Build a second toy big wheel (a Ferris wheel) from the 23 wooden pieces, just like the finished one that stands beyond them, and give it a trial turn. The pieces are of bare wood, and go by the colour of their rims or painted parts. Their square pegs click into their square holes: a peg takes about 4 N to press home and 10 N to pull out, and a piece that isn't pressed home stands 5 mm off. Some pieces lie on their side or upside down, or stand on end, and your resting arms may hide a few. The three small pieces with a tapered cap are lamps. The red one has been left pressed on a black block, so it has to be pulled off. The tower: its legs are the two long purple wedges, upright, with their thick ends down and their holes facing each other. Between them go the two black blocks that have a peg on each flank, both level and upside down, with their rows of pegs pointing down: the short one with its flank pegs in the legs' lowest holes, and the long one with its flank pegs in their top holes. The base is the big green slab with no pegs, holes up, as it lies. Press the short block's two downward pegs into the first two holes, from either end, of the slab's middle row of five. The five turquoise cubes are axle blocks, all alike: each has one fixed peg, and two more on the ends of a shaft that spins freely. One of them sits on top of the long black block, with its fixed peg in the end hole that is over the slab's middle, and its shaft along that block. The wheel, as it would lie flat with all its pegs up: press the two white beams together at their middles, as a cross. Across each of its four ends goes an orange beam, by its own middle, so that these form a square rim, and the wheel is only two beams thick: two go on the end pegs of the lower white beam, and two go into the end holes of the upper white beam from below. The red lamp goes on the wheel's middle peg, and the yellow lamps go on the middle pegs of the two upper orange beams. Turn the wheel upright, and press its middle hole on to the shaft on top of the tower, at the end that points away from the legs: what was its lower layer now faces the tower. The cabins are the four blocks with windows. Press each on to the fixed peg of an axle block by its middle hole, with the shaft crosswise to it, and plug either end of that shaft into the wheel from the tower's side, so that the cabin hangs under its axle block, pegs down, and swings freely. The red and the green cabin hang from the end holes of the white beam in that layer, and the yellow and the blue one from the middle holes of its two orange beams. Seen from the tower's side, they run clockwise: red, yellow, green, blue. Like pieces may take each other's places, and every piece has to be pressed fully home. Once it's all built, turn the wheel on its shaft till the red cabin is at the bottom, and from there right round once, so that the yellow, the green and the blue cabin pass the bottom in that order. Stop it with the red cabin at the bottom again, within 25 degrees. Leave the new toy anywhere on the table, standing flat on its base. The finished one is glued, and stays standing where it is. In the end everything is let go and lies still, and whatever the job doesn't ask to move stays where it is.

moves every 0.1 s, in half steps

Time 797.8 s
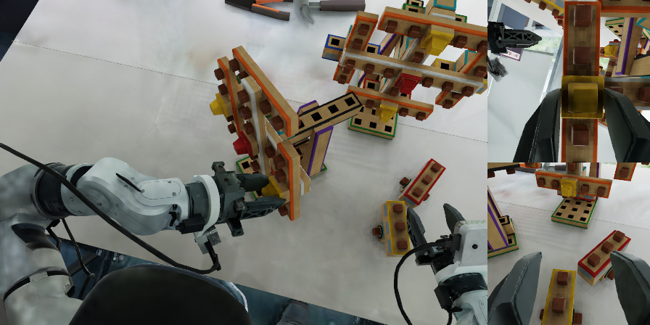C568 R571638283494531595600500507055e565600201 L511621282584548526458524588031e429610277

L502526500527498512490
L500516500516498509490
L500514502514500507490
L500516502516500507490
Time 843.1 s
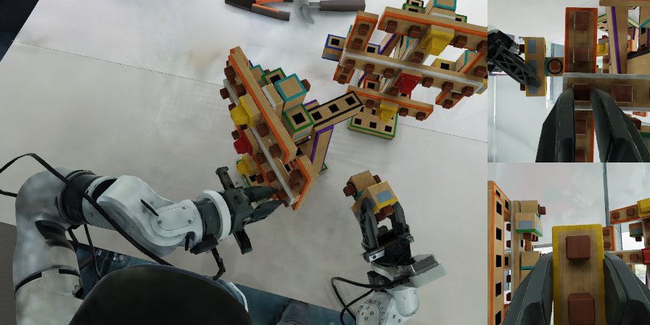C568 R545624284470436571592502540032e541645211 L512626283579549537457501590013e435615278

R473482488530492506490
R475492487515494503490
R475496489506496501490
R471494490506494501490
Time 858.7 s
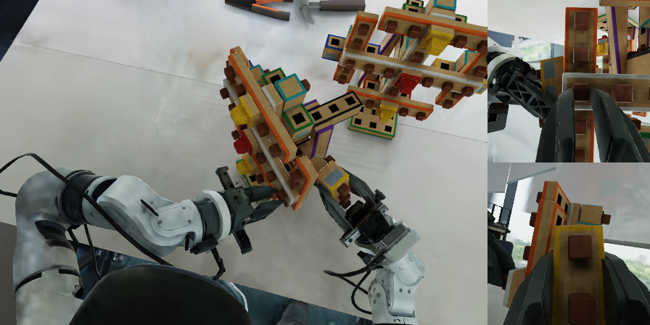C568 R527616287439448560576481562031e551639215 L512626283579549537457501590013e435615278

R500506492492526526490
R500506490492526526490
R498506490489526525490
R496504493493514514490
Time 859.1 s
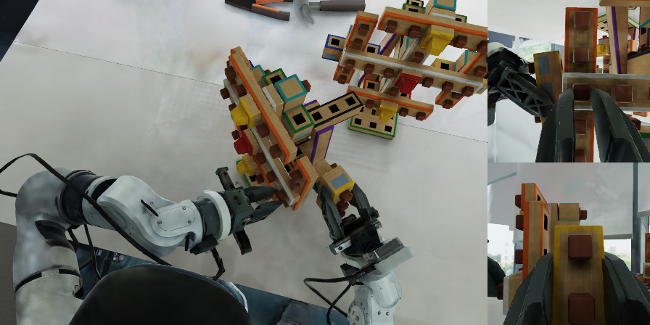C568 R529617286459444572588498548031e546642208 L512626283579549537457501590013e435615278

R490502494497504505490
R489500496
R489502496
R489502496
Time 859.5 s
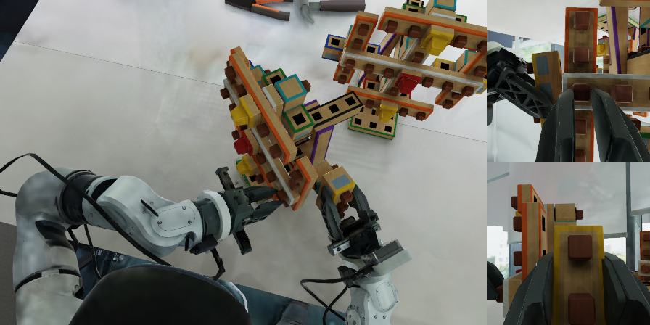C568 R529617286462444574589500546031e545642207 L512626283579549537457501590013e435615278

R489502496
R489502496
R491502496
R491502496
R491500498
R491500498
R491500498
R491500498
R491500498
R507500505
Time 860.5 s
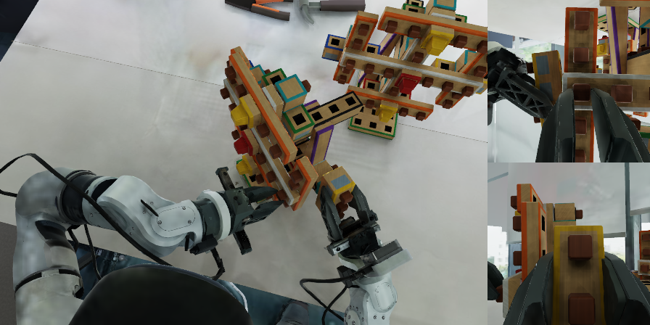C568 R529617286462444574589500546031e545642207 L512626283579549537457500590013e435615278

R523500511500498500490
R536504513499494504490
R549508516494494511490
R554516511488488521490
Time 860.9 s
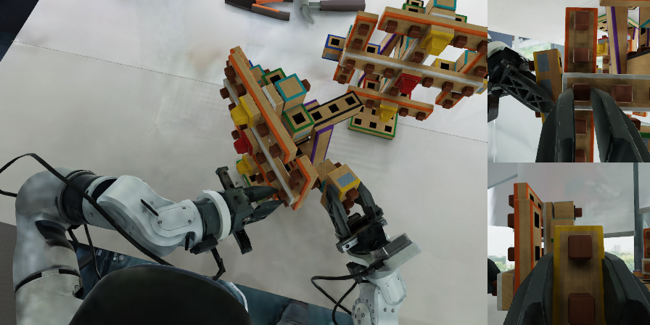C568 R532619287457445571585502553031e547641209 L512626283579549537457501590013e435615278

R548520504485480526490
R535514502490486521490
R533512503492488520490
R533510503492488518490
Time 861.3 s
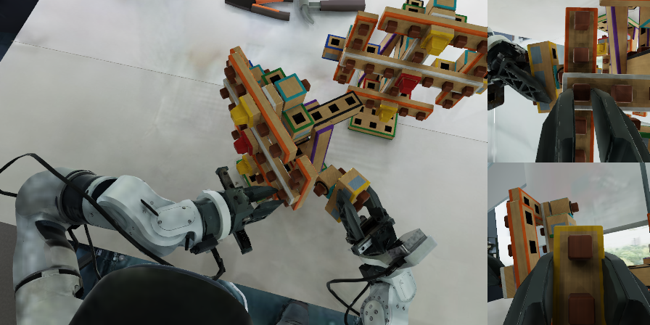C568 R535622286454444569576514563031e549640210 L512626283579549537457501590013e435615278

R533512503490488519490
R530508504493494514490
R519504502496498511490
R512502497497498507490
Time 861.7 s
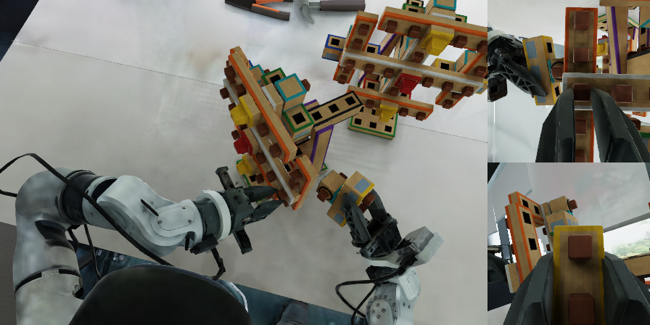C568 R537623286453443567570521568031e550640211 L512626283579549537457501590013e435615278

R505502497497498507490
R503504495495498507490
R506500499497502507490
R508498500497504505490
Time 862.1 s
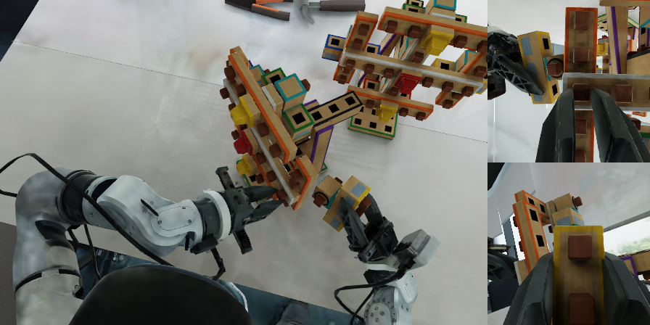C568 R536624284452443567568524569031e550640210 L512626283579549537456501590013e435615278

R511498504499504504490
R513498505
R513498505
R514498507498506502490
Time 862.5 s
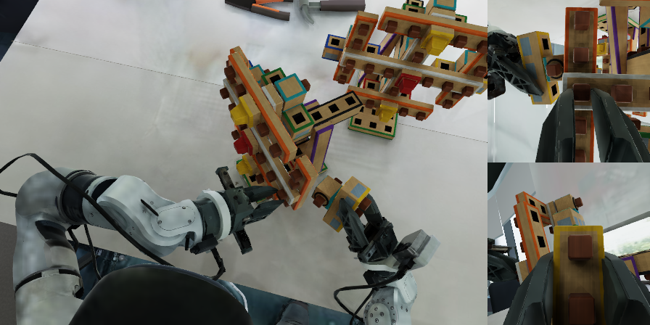C568 R536624284453443567568525569031e549640210 L512626283579549537456501590013e435615278

R511498506
R509498504
R506498501
hold
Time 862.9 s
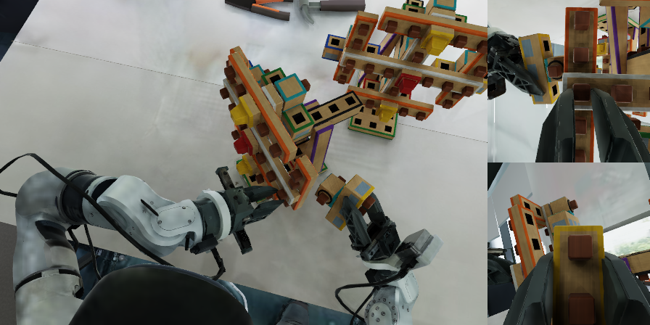C568 R537624285454442568569525568031e549640210 L512626283579549537456501590013e435615278

hold
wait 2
R491504514505502505490
R484508528510504508490
R485508524508502507490
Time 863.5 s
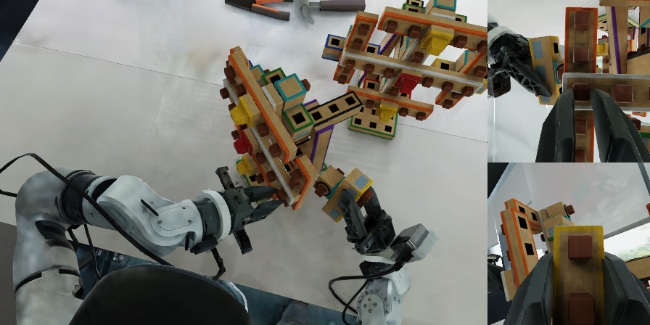C568 R536624288458438566569525568031e547642214 L512626283579549537456501590013e435615278

R484512522505500503490
R484510522507500505490
R481510525509502504490
R487510513
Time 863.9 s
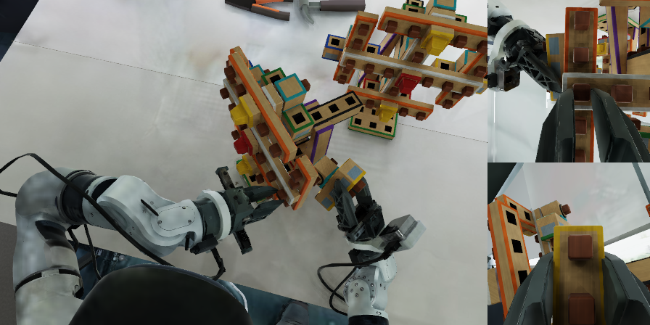C568 R535625292461434564569525568031e544644219 L512626283579549537456501590013e435615278

R486510511502500502490
R484506512504498501490
R483506514505498503490
R483506514505500503490
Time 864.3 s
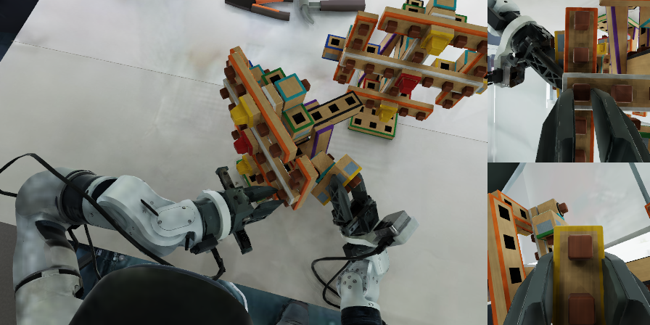C568 R534625294463432563570525567031e542645222 L512626283579549537456501590013e435615278

R483506514505500503490
R484504512
R485504505
R486502503
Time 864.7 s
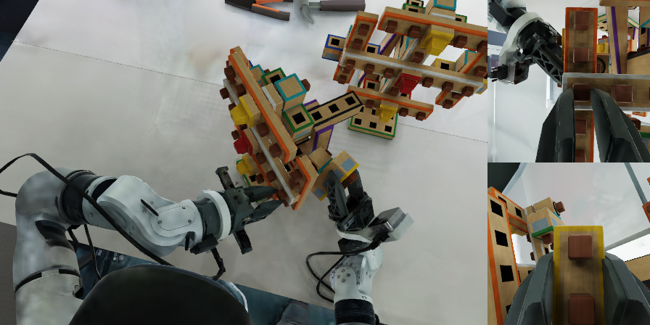C568 R533626296466430563570525567031e540646224 L512626283579549537456501590013e435615278

R486500501
R486500501
R486500501
R486500501
R490500500
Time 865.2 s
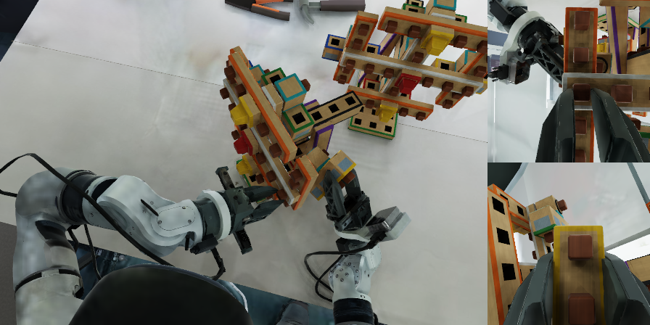C568 R532626296465430562570524568031e540646225 L512626283579549537457501590013e435615278

R494500499
hold
hold
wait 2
R505486485
